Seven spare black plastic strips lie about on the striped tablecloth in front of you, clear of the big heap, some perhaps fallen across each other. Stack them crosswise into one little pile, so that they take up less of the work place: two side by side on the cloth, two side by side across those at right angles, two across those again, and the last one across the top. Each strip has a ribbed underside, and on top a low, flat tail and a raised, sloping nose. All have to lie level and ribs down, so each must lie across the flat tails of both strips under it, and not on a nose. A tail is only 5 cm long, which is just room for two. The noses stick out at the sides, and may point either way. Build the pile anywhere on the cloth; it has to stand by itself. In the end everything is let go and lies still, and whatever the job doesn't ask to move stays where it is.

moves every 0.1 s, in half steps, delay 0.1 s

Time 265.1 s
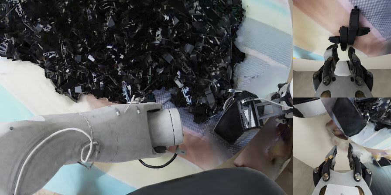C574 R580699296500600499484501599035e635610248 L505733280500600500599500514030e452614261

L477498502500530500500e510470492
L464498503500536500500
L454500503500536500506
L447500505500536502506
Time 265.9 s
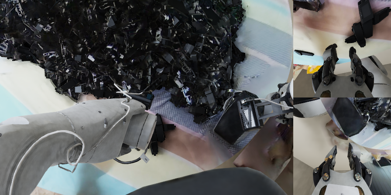C574 R580699296500600499484501599035e635610248 L488733283500600500592500462035e448606258

L442500502498536500500
L441500506500536500500
L439500503500534502500
L441498504500534502500
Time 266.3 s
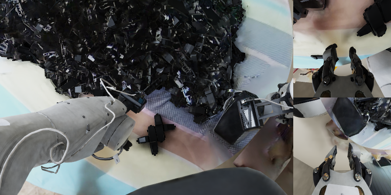C574 R580699296500600499484501599035e635610248 L476733284500600500578500438035e444603257

L441498506500536500500e468494490
L441500506500536500500e463496491
L442500502498534500500
L444500502500534500500
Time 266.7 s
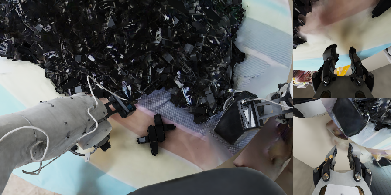C574 R580699296500600499484501599035e635610248 L465733285500600500558500418035e439601255

L441500506500534500500
L442500502498536501500
L443502506500536502500
L449504508502534500500e467504492
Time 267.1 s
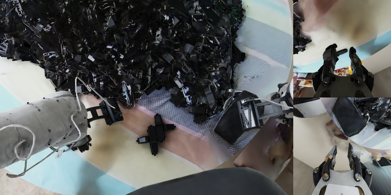C574 R580699296500600499484501599035e635610248 L453734286500600500532500405035e435600254

L453506505500534500500e465508491
L461510500499534498500
L465510501500534500500
L467510500500534500500
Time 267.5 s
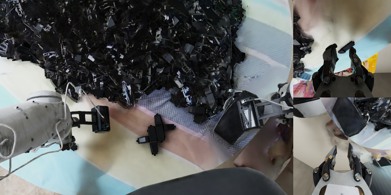C574 R580699296500600499484501599035e635610248 L444735288500600501506501400035e431601253

L484506500498520500500
L486504499498520500500
L485504502500530500500
L486504499500518500500
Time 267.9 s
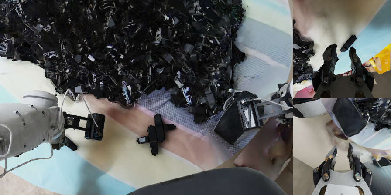C574 R580699296500600499484501599035e635610248 L442736288500600500488500401035e430602252

L488502499500520500500e484506496
L486502499500532500500
L494502499498520500500
L492502498498520500500
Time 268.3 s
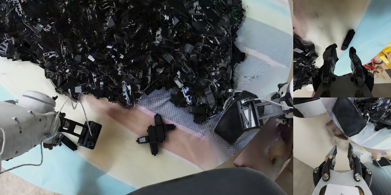C574 R580699296500600499484501599035e635610248 L439736288500600500470500405035e428603252

L489502501500532500500
L490502500500536500500
L492502500500536500500
L494500500500530500500
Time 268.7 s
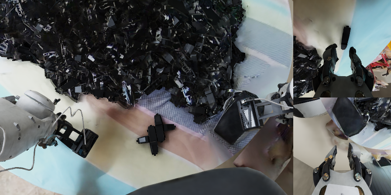C574 R580699296500600499484501599035e635610248 L437737288500600500446500416035e428603252

L496500501500524500500
L498500501500512500500e492502498
Le490502498
hold
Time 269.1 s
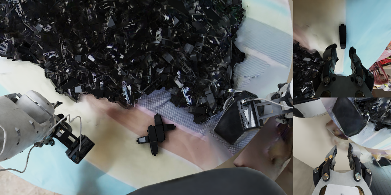C574 R580699296500600499484501599035e635610248 L437736288500600500438500422035e428603252

hold
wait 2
L500510500
L500520498
L500520498500500500496
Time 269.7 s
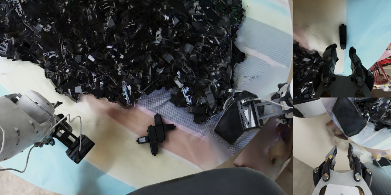C574 R580699296500600499484501599035e635610248 L436738288500600500438500422035e428604252

L502516499
L502510500500500500492
L502508500500500500494
L502504500500500500470
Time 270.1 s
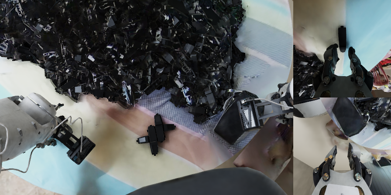C574 R580699296500600499484501599035e635610248 L436741288500600500438500421027e428606253

L502502500500500500473
L502500500500500500483
L502500500500500500483
L502500500500500500483
L502486500
L502472500
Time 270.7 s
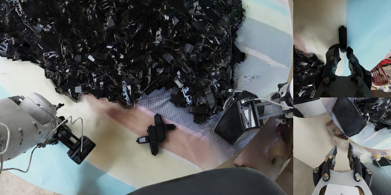C574 R580699296500600499484501599035e635610248 L436740288500600500438499421018e428605253

L510462500500496500490
L518460500500490500490
L537464501502486499490
L551468501502484499490e502480492
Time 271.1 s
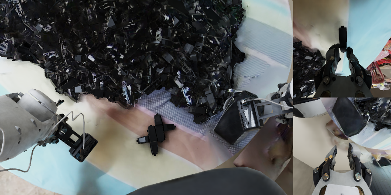C574 R580699296500600499484501599035e635610248 L440733288500600500444500417018e429601251

L565482498500486500490
L572494500500486500490
L554500499498492500490
L552502497499492498490
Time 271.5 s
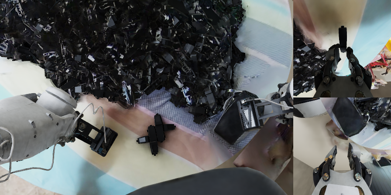C574 R580699296500600499484501599035e635610248 L453731288500600500453500412018e433599252

L562500501500486500490
L560500499500490500490
L560500501500492500490e516512510
L565500502500488500490e517514513
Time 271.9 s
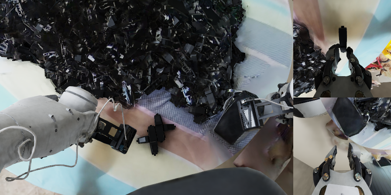C574 R580699296500600499484501599035e635610248 L464730288499600500461499408018e438600254

L562500499500490498490
L560502501500490498490
L566502500500486500490
L551500501502492500490
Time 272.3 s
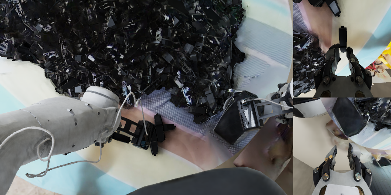C574 R580699296500600499484501599035e635610248 L477731288500600499471499404018e443603256

L547500501502490500490
L551500502500484500490e518516509
L557500502500484498490e516520510
L551500501500482498490
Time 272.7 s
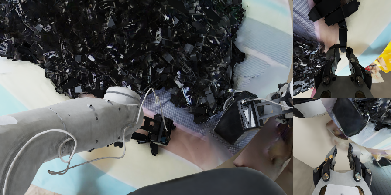C574 R580699296500600499484501599035e635610248 L487731288500600500481500402018e448605258

L529500499500490500490
L522500501500492500490
L524500502500486500490
L520500501500490498490e497514505
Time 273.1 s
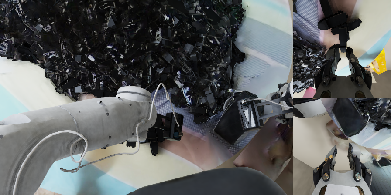C574 R580699296500600499484501599035e635610248 L493730288500600500491500400018e451607259

L516502500500490500490e491516504
L518502500500486500490
L518500500500490498490
L512500501500490500490
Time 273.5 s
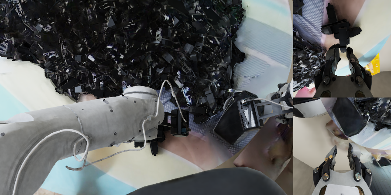C574 R580699296500600499484501599035e635610248 L496731288500600500498500400018e451609260

L512500501500486500490
L512500501502490500490e493514504
L510500500500488500490e489516503
L513500499499482498490
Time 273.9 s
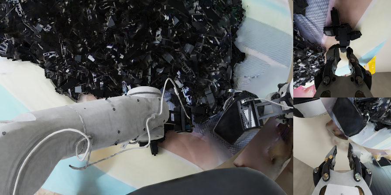C574 R580699296500600499484501599035e635610248 L498731288500600500507500400018e451611260

L510500500500484498490
L506500501502488500490
hold
Le494508500
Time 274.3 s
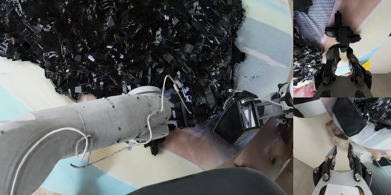C574 R580699296500600499484501599035e635610248 L500730288500600500516500401018e450612261

Le493506502
hold
hold
hold
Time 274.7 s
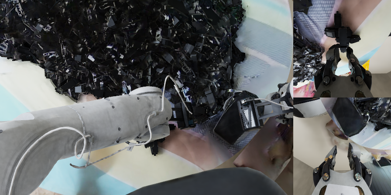C574 R580699296500600499484501599035e635610248 L500731288500600500516500401018e450613261

L500510500
L500522498
L499524498
L499518498
L498512500e489516501
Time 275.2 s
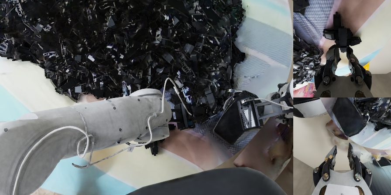C574 R580699296500600499484501599035e635610248 L500734288500600500516500401018e450616261

L498508500e487514501
L500504498499500498514
L500500500500500498513
L500500500500500500510
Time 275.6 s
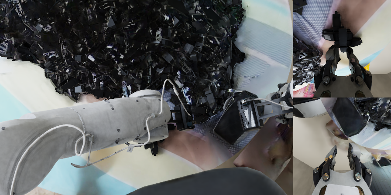C574 R580699296500600499484501599035e635610248 L500735288500600500516500401028e449617262

hold
hold
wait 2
L500486500
L500472500
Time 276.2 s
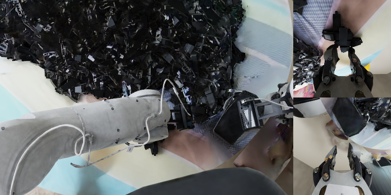C574 R580699296500600499484501599035e635610248 L500734288500600500516500401029e449616261

L498454501500500500516
L495444503500500500516
L488434507502500499535
L480430507502502499527e459464482
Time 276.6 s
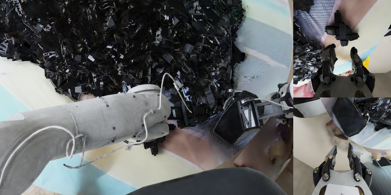C574 R580699296500600499484501599035e635610248 L499724288500600500516500401054e445610259

L468434511500500500540e453468480
L466438512500500500533
L462450513502500500540
L460460513502500499526
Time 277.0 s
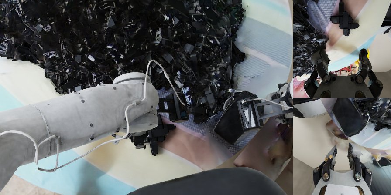C574 R580699296500600499484501599035e635610248 L492712290500600500516500401107e438604256

L469476509500500500513
L478488505
L485494502
L484494504e483504496
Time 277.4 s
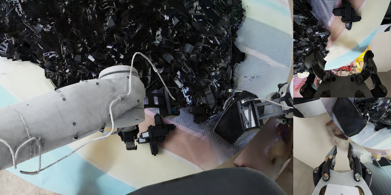C574 R580699296500600499484501599035e635610248 L488708291500600500516500401119e434601254

L484494504e483504496
L491498502
L496500501
hold
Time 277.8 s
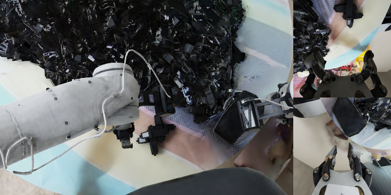C574 R580699296500600499484501599035e635610248 L486708292500600500516500401119e432602253

hold
hold
hold
hold
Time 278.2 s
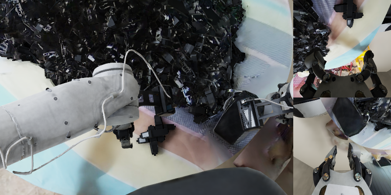C574 R580699296500600499484501599035e635610248 L486708292500600500516500401119e432602253

hold
hold
hold
hold
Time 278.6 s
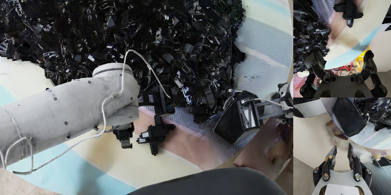C574 R580699296500600499484501599035e635610248 L485708292500600500516500401119e432602253

hold
hold
hold
hold
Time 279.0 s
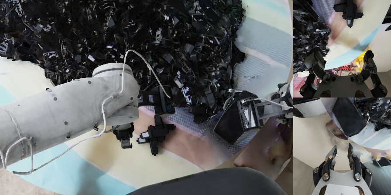C574 R580699296500600499484501599035e635610248 L485708292500600500516500401119e432602253

done
